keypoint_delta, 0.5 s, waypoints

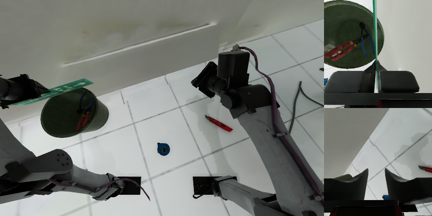R 147 450 280, -11 67 73, 81 48 -33, 44. L -447 410 224, -31 90 32, -34 -41 84, 2. Camera 696, -1 93 36, 100 1 0

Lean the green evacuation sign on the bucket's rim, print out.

R517486492496502499508500501 L497505501509503499505499507
